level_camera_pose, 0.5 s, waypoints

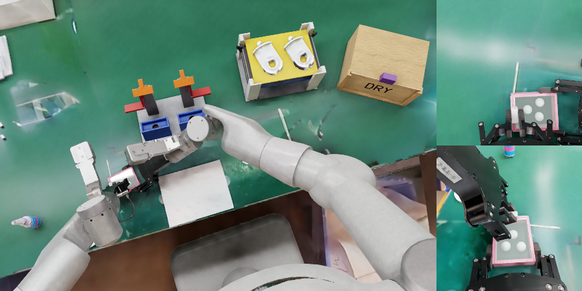R -225 1019 160, -77 51 -37, -44 0 90, 56. L -274 999 130, -19 91 38, 90 0 44, 9. Camera 1036, 0 97 23, 100 0 0
R444755290423551463456500590056 L432750282481591538590500544009

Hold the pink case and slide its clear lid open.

R444755290423551463456500590015 L424750279482591538590500544000
